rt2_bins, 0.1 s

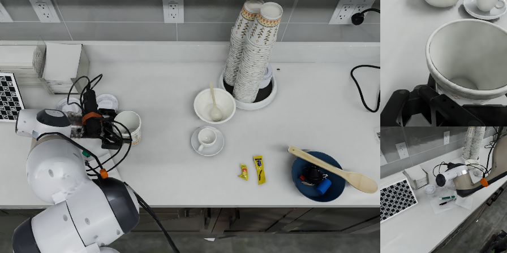R 621 132 71, 22 -81 -54, -96 -27 1, 80. Camera 122 -73 1075, 46 -1 -89, 0 -100 1

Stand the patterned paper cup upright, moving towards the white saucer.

0 128 128 128 128 128 128 20
